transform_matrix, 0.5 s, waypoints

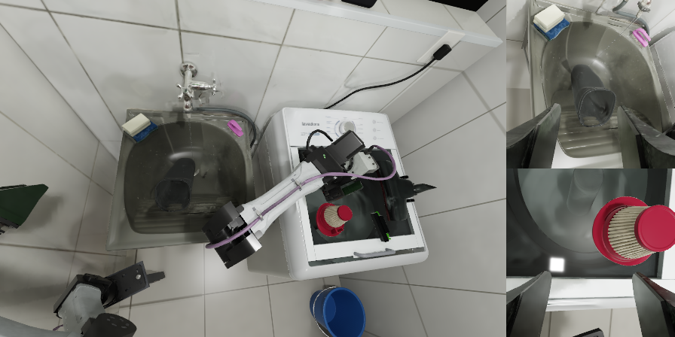R -17 -476 226, -30 -69 -66, -95 26 16, 72. L 214 207 330, 76 -60 -25, -46 -77 45, 50. Camera -50 -39 783, 29 -36 -89, -43 -88 22
right matrix: -0.061 -0.951 -0.304 -0.017 -0.677 0.263 -0.687 -0.476 0.733 0.164 -0.660 0.226; gripper: 0.072
left matrix: 0.462 -0.458 0.759 0.214 0.229 -0.766 -0.601 0.207 0.857 0.451 -0.249 0.330; gripper: 0.050

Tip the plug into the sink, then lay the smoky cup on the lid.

right matrix: 0.494 -0.865 -0.090 0.088 -0.564 -0.240 -0.790 -0.434 0.662 0.441 -0.606 0.247
left gripper: 0.051
